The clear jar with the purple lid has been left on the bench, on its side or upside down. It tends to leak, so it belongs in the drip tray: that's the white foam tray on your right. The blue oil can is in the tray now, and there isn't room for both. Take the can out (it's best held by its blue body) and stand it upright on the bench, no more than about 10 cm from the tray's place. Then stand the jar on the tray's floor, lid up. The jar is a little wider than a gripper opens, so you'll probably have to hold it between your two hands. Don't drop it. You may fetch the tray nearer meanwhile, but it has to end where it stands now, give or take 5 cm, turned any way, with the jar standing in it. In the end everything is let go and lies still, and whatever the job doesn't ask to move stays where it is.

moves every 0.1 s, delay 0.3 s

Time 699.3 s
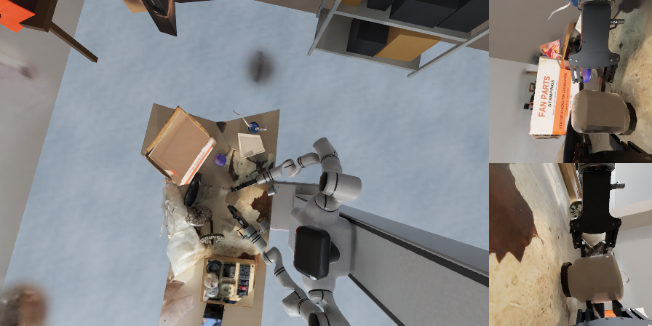C587 R485776227410521462475403505035e592720274 L480776206436521574525597494035e559728111

hold
hold
R499500499 L500500501
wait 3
R499501494 L501500506
R498501493 L501500508
R504497490498499492500 L506495505498500492500
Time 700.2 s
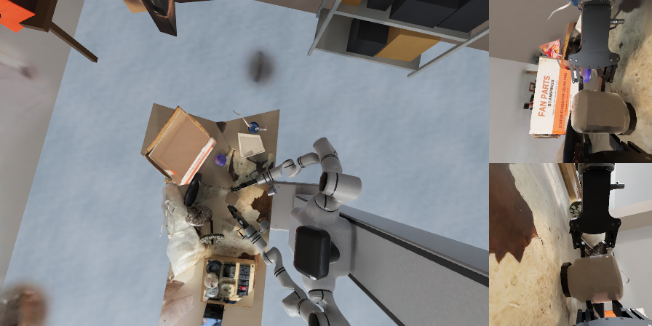C587 R485776227410521462475403505035e592720274 L480776206436521574525597495035e560728111

R509492488496499484500 L511491501496501484500
R513491488496498481500 L514490498496502482500
R513493489496498481500 L514491497496502482500
R513495490496498482500 L513493496496501481500
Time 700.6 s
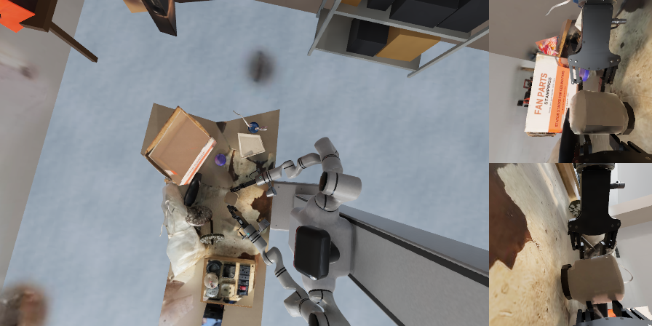C587 R485775226412530463464407509035e594718275 L481775205438531572537593492035e562728110

R512496491495499482500 L513494497497501481500
R512497492495499481500 L513495498497501482500
R511498491496499481500 L511496499496501482500
R510499491496499482500 L511497500496501482500e463493494
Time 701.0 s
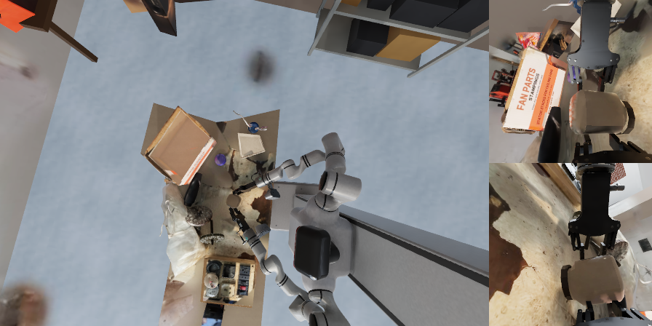C587 R490773223424550459440421514035e597715278 L485773202450551570561578486035e563727108

R509500490496499482500 L511497501496501482500e456489490
R509500488495499482500 L510498499496503484500
R509500488495499482500 L511498499497502483500
R510501488495499482500 L512500500497501482500
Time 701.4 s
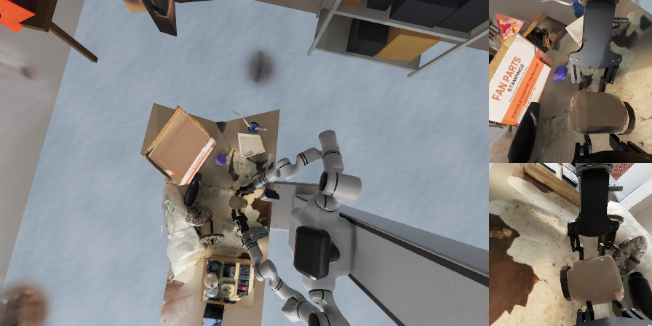C587 R494773220441567456421442518035e589715281 L490774200466568565581557483035e553726108

R509502489495498482500 L512500501497501482500e464484503
R509503488494498482500 L512501501497501481500e466483504
R509502488494499482500e467497499 L510501500497502482500
R509503488494500481500e469499495 L511502501498501482500
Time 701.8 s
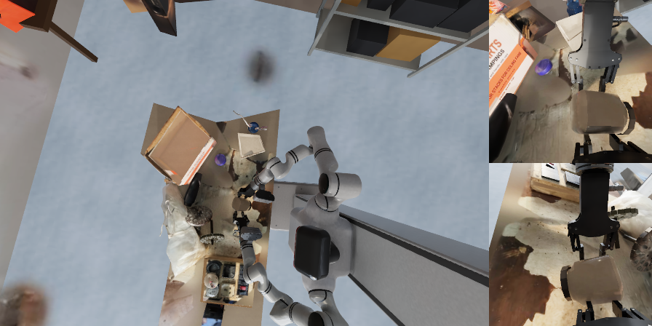C587 R498775218461578452408467521035e576713284 L494776197486578560593532480035e539721108

R509505486494500481500 L511504501498501482500
R508505487494499483500 L510504501498501483500
R507503488495499486500 L509502502498501486500
R505502489496500489500 L508500504499501489500
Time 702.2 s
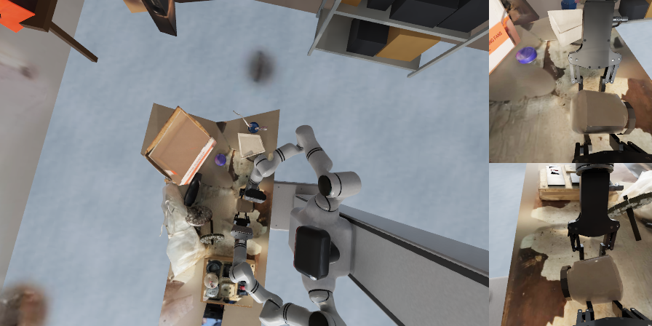C587 R502779215483583447403495522035e563712284 L498779195508583556598504479035e528715112

R505501489496500490500 L507500505500501490500
R504501489496500491500 L507500505500501490500
R504501489496500491500 L507500505500500491500
R504501490495500491500 L507500505500500491500
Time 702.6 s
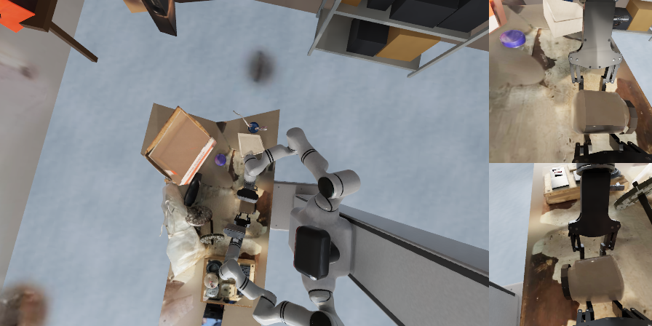C587 R505781214499583444403513522035e554711281 L501782193523582552597486479035e522711118

R502499490496500494500 L506500506501500494500
R500497491497500498500 L503497507
R500496492 L502497506e497496501
R500496493 L502497506e497496501
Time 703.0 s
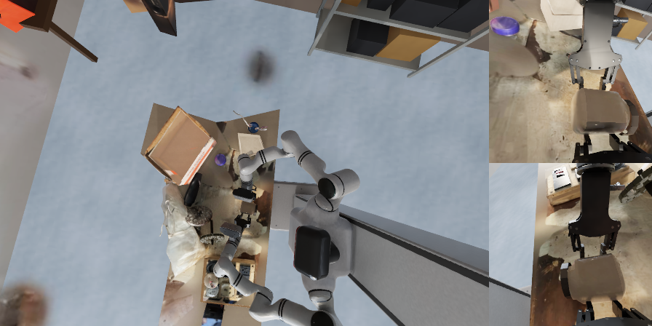C587 R507783213508581442406525521035e550711279 L502783192532580550595475480035e519709122

R500496493 L501496505
R499496493 L501496505
R499496493 L501496506
R499496493 L501496506
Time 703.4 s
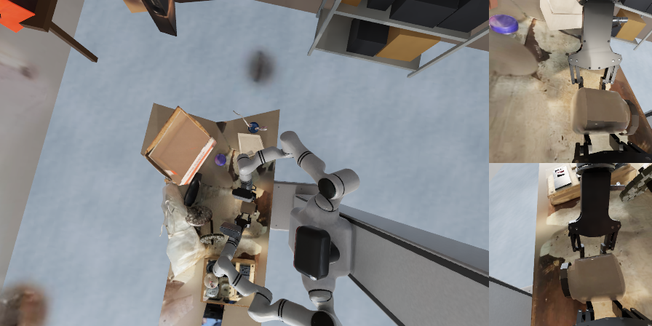C587 R507783213508581441406525521035e549710279 L503783192533580550594474479035e518708121

R499496493 L501496506
R499496493 L501497506
R499496493 L501497506
R499496493 L501496506
R499496493 L501496506
R501494503 L499495497
R503493512 L497494489
R504492515501497502513 L496489479
R505492515503492503513 L496485472
R504490509503489504524 L496480471
R503490505504489504518 L497478471
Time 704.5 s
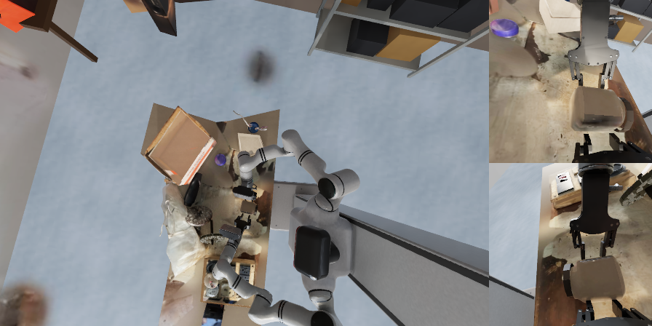C587 R508781215508580440405524519039e550709281 L502780189533579552594475478035e519707118

R503491503504489505510 L498479474
R503492502503489505500 L498479473
R503492502504488504500 L499477472
R503493501504489504500 L498479474
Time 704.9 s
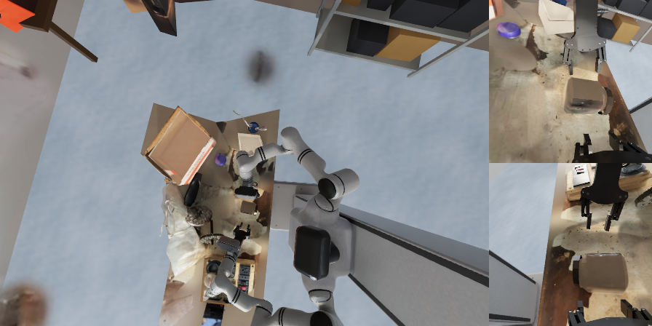C587 R510776217512583445402517504063e547706282 L502772178533579552594475479035e519705109

R502493500503489505500 L498479474
R503493500503488504500 L499477473
R502493499504489504500 L499478474
R502493497504487505500 L499488485
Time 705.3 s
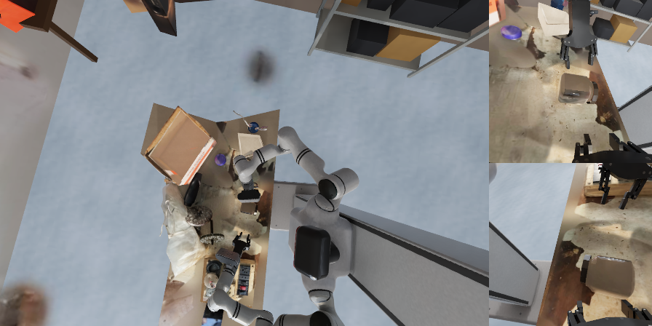C587 R511773217516586451401511488063e544703282 L501763168533579552594475478035e520701101

R503493496504484506500 L499497495
R502493494505484507500
R503493493505483507500
R503494492505483506500
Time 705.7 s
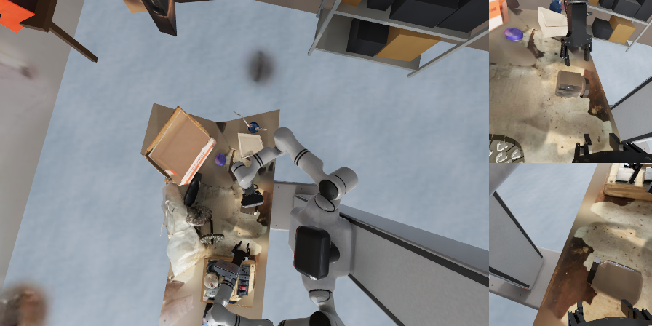C587 R512770215518589459405505469063e539700280 L501757161533579552594475479035e520699097

R503495491505483506500
R503496490504483507500
R503498489504483506500
R502499489505483506500
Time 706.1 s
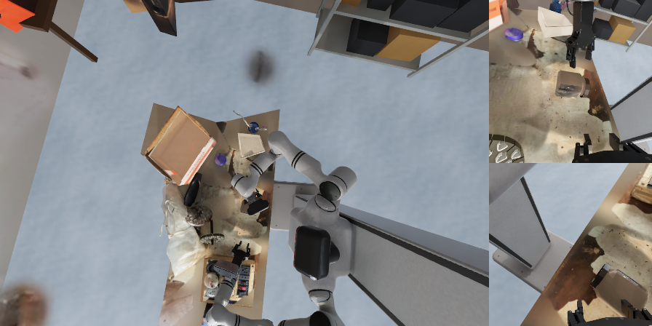C587 R514768212518594470415500447063e533697276 L501757161533579552594475479035e520699097

R502499488505483507500
R503501489504483507500
R503502489504483506500
R502504489505483506500
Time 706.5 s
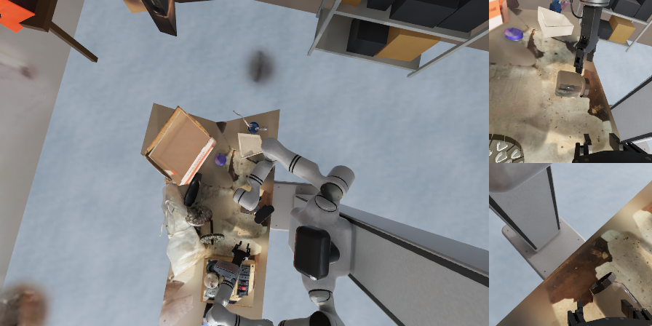C587 R515767208515597481431496427063e527695269 L501757161533579552594475479035e520698097

R502504488505483506500
R502505489504484506500
R502505491504486505500
R502504493503489504500
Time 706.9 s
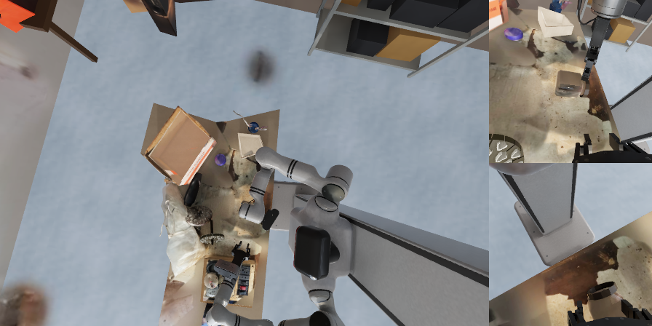C587 R516768203511599490452497412063e523694261 L501757161533579552594475479035e520698097

R501503494502491504500e499504487
R501504494503491504500
R502505494503491503500
R501504494502492503500
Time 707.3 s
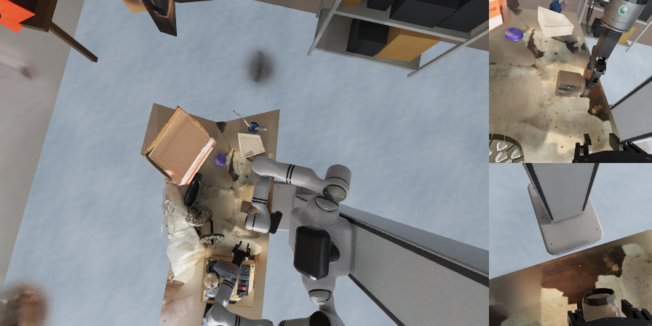C587 R516770200505600496468498405063e520694255 L501757161533579552594475479035e520698097

R499502497501496502500
hold
hold
hold
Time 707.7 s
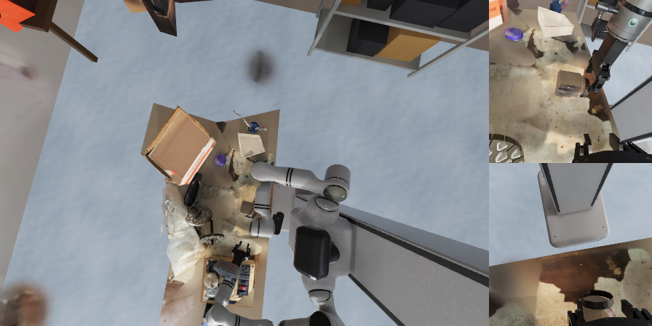C587 R517772198502600500478500402063e520694251 L501757161533579552594475479035e520698097

R501510500
R502518500500500502500
R502513500
R501509499
R500511500
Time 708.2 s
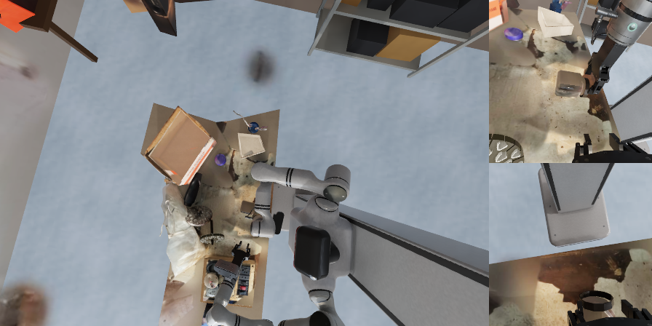C587 R517775199500600500479500402063e520695251 L501757161533579552594475479035e520698097

R500508501
R500507500
R500508500
R501508500
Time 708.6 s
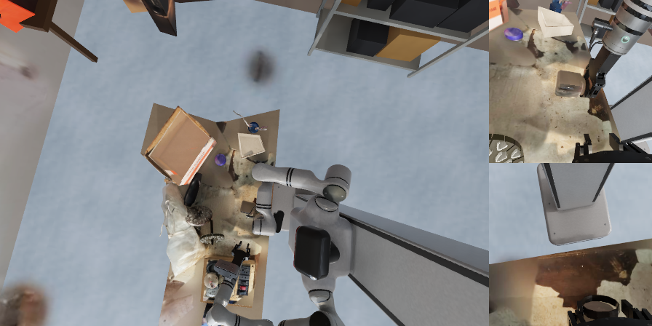C587 R517779199500600500479500402063e522698251 L501757161533579552594475479035e520698097

R500508499
R500508500
R500508500
R500506500
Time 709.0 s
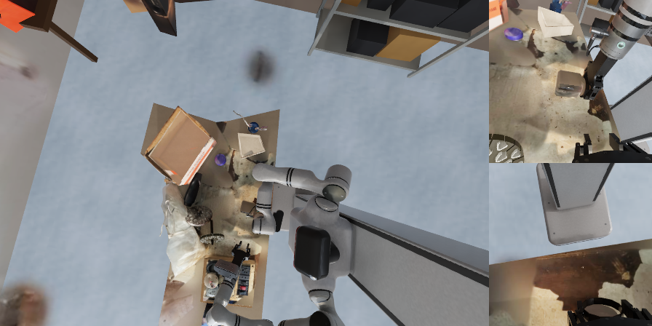C587 R517782198500600500479500402063e523699251 L501757161533579552594475479035e520698097

R500503500500500500460
R500501500500500500460
R500501500500500500460
R500501500500500500460
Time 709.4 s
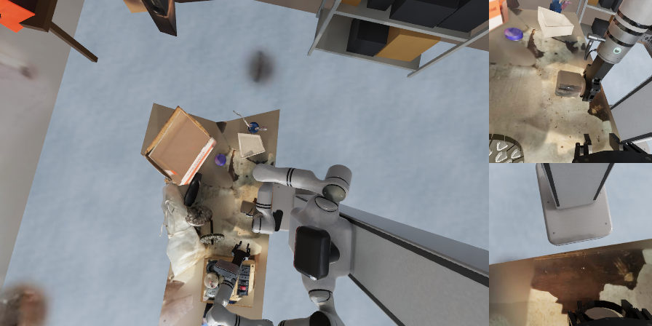C587 R517784198500600500479500402059e523700251 L501757161533579552594475479035e520698097

R500500500500500499460
hold
hold
hold
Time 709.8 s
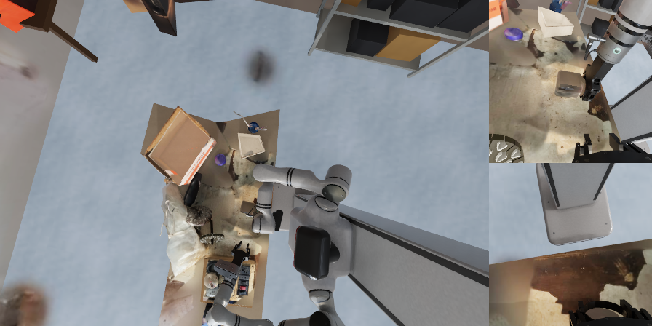C587 R517784198500600500480500402060e523700251 L501757161533579552594475479035e520698097

hold
R499491503498503501490
R497481505496505502490
R492484512493509503490
R489492517490513504490
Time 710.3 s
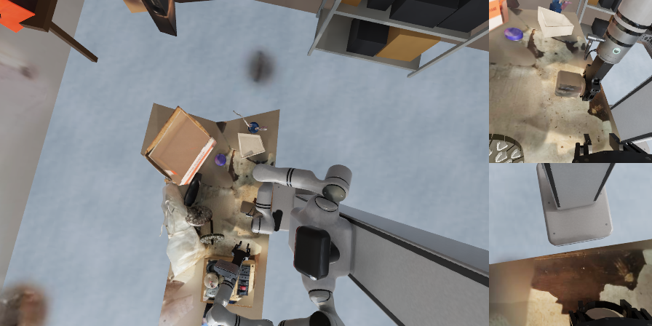C587 R517783198500600498478498403060e524700253 L501757161533579552594475479035e520698097

R487496520489514504490
R488495519488514504490
R489494519489515504490
R489494519489515504490
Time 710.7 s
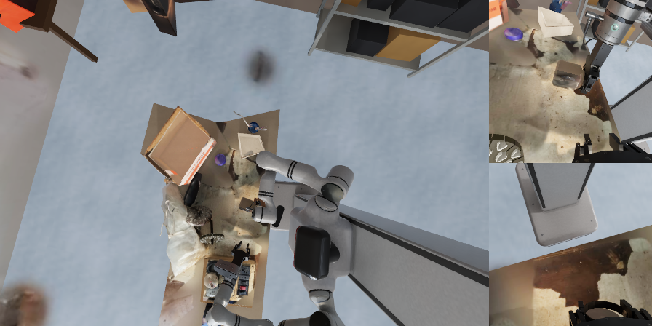C587 R514778203494599485464484408060e529700266 L501757161533579552594475479035e520698097

R489494519489515505490
R491494520489515505490
R492494519489515505490
R492494519489515504490
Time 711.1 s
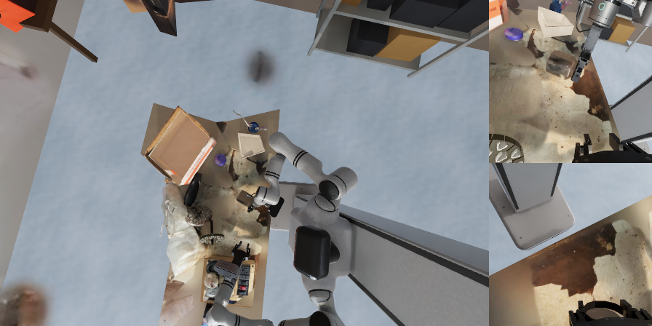C587 R510775209483594471447466422060e543702282 L501757161533579552594475479035e520698097

R493493518489515504490
R493492518489515505490
R494492519489515505490
R495492519489515505490
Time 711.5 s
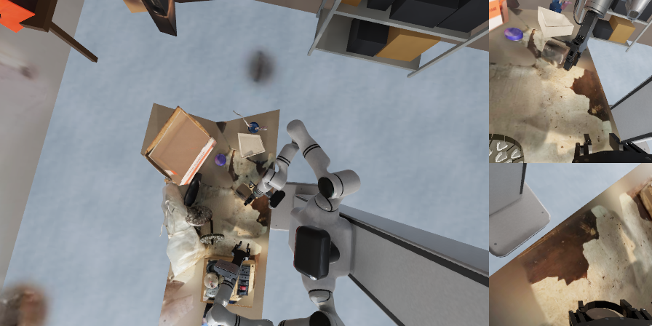C587 R506772216470587460435451442060e561703291 L501757161533579552594475479035e520698097

R496492518489514505490
R496491517489514505490
R495491519489515504490
R496491519489515504490
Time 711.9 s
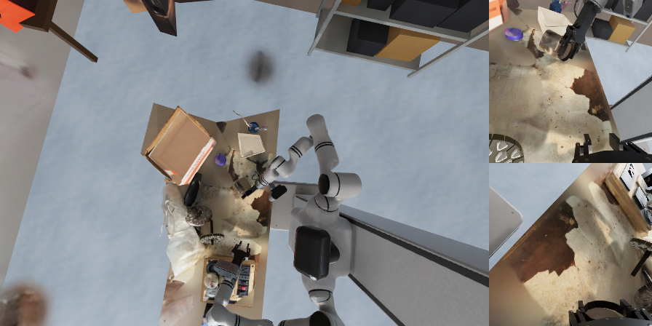C587 R503769223455577454430438465060e580702294 L501757161533579552594475479035e520698097

R497491519490515505490e538497490
R497491519489515505490e535496489
R497491518488516505490
R497490518489516505490
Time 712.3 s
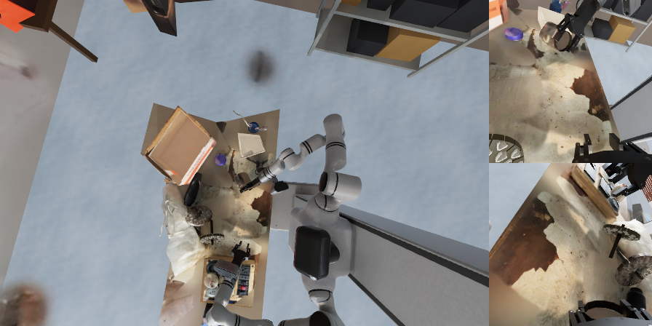C587 R501765230440566454430429490060e595699293 L501757161533579552594475479035e520698097

R499491517489515505490
R499490519489515506490e502479511
R499491521489515506490e494478515
R498490521490514506490
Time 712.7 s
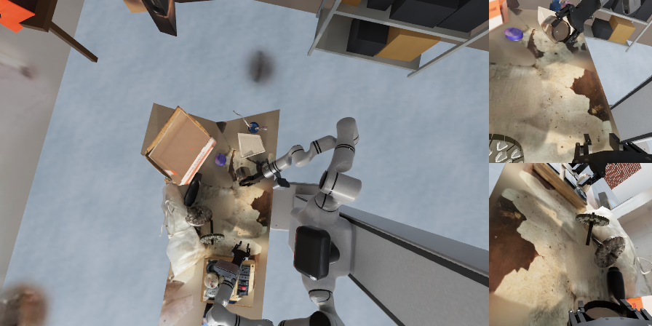C587 R500761237426553459437424517060e605696291 L501757161533579552594475479035e520698097

R497489521491514506490
R498489519490514507490
R500491518489514507490
R500490518490513507490
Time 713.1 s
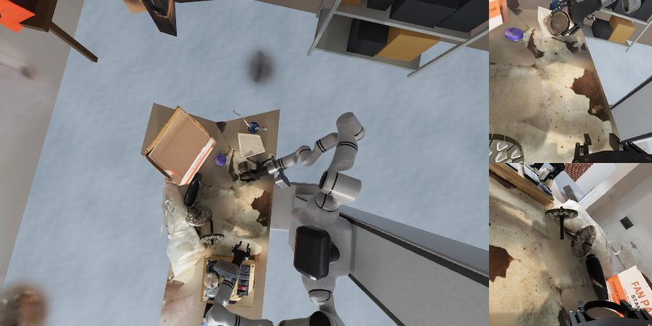C587 R499757245414540469449424542060e605692293 L501757161533579552594475479035e520698097

R500490518490514507490
R501491518490514506490
R501492517489514506490
R501492518489514507490
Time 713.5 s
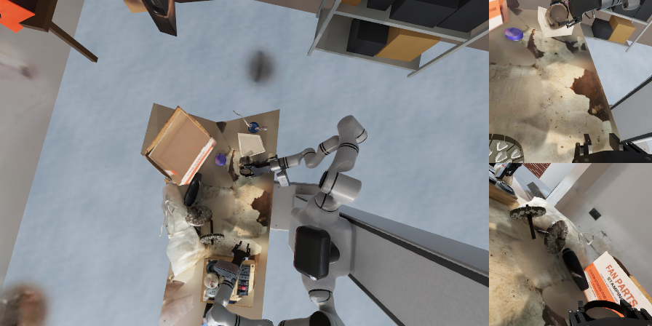C587 R499754253406528482467429562060e608694290 L501757161533579552594475479035e520698097

R502493518490514508490
R502493518490514508490
R502494517489514507490
R502494518489514507490
